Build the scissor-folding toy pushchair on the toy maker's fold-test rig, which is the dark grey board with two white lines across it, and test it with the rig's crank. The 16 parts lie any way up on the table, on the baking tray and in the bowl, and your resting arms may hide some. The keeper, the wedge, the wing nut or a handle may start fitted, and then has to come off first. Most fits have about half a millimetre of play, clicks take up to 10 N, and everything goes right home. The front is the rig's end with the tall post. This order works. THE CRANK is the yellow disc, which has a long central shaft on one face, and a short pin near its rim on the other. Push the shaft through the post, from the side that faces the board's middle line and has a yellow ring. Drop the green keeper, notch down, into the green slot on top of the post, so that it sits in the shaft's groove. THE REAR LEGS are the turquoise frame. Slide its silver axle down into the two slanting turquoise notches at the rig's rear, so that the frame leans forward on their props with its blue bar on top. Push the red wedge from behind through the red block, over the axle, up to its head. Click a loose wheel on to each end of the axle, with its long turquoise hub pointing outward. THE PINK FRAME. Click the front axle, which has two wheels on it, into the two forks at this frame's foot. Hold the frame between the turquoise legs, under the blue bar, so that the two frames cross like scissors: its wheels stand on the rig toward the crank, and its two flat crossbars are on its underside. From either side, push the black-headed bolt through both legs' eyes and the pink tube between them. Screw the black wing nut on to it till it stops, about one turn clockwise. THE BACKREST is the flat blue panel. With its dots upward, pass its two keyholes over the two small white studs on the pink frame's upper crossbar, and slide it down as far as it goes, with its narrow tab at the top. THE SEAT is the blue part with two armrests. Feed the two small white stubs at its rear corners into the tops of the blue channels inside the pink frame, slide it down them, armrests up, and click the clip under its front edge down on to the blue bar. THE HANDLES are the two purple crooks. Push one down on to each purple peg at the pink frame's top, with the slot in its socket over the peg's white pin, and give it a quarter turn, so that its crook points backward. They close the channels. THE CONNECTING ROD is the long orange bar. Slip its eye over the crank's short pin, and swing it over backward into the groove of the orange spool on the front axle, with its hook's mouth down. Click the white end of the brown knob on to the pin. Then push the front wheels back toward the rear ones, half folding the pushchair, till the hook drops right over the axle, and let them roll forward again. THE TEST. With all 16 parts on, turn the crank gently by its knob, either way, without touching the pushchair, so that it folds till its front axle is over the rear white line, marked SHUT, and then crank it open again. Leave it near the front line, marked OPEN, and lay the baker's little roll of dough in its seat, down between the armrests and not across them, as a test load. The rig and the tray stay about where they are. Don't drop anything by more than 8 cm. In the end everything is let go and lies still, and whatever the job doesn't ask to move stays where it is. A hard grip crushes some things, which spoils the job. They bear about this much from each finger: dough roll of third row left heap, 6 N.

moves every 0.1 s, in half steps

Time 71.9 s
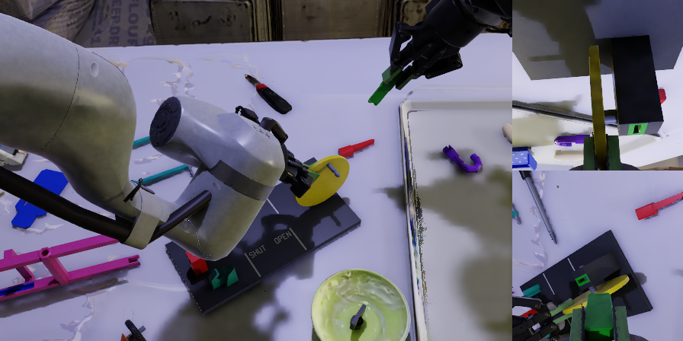C550 R545650418444583506583556499020e582559300 L511682394553578533450497587008e425561313

L488498519506490503493
L487498521508490503493
L485498522508492503493
L483498526504492500493e495506507
L480496530498492498493
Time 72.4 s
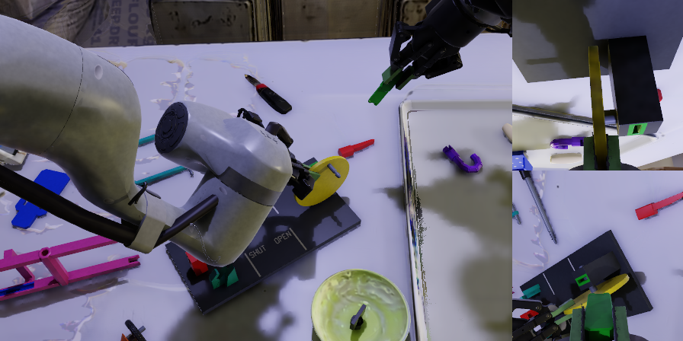C550 R545650418444583506583556499020e582559300 L511682394551578536449494586008e424562314

L478496532498494498493
L476494535498496498493
L478494532500496498493
L480494530504494500492
L482494530504492500492
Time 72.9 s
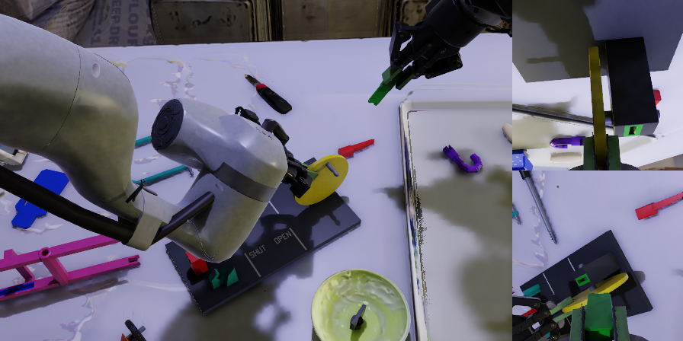C550 R545650418444583506583556499020e582559300 L510682395552578534449496586008e424562314

L480494530502494500492
L480494530502494500493
L480494530502494500493
L480494530502494500493
L480494530502494500493
L480494530502494500493
L480494530502494500492
L482494530502494500493
L483494528502494500493
L483494528504494500493
L483494526504494500493
L483494526504494500493
L487494527e502502502
L491494527502496500493e502504504
L497494526
L505494523502498498493
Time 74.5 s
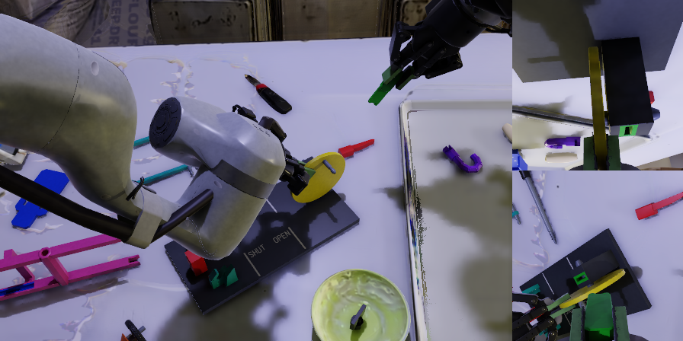C550 R545650418444583506583556499020e582559300 L509682397551578535448495586008e424562314

L512494522
L518494518500500496492
L518494518
L518494518
L518494516
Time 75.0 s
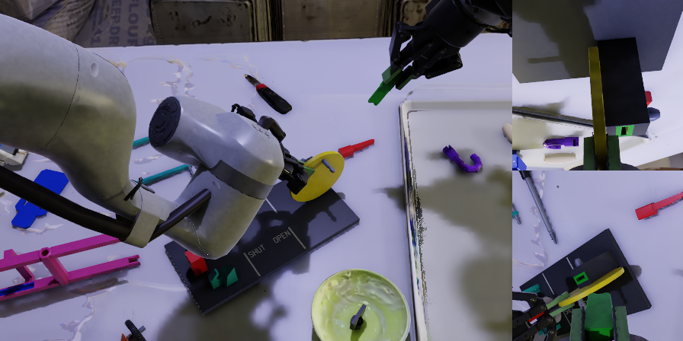C550 R545650418444583506583556499020e582559300 L508682397551578535448495585008e424562314

L518494516
L518494514
L516494514
L516496514
L516496514
L516496514
L516496514
L507498507
L500500500500500500492
